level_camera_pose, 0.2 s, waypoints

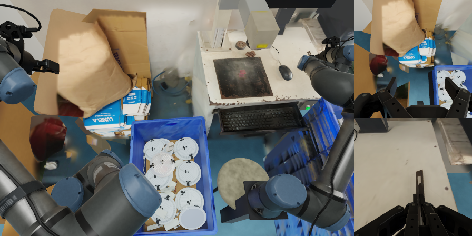R 831 971 964, -1 77 64, 100 0 2, 6. L -461 579 510, -3 88 47, 100 1 4, 87. Camera 1007, 0 87 49, 100 0 0
R708743491499577564600500502006 L385645377497588547600501504087

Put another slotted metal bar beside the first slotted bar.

R708744491499577564600500502000
